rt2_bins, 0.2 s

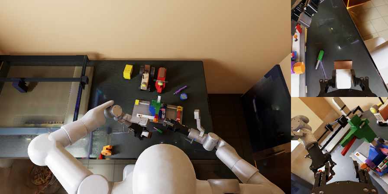R 364 -70 137, 44 90 0, 68 -33 -66, 50. L 310 55 92, -27 -66 -70, -95 29 10, 31. Camera 36 52 1191, 42 0 -91, 0 -100 0

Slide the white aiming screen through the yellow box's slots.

0 113 135 122 119 105 140 75 132 129 133 113 142 147 255
